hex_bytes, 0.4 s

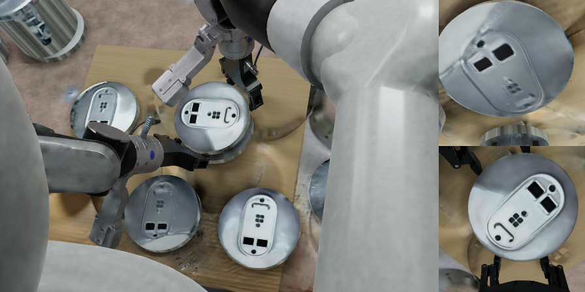R -105 812 482, -8 100 -2, -58 -2 81, 58. L -203 822 377, 25 88 40, -83 -2 55, 51. Camera 869, -16 89 42, 98 18 0

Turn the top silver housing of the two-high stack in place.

7F985A8128317AB65E3F67F47857FC7467B8699546
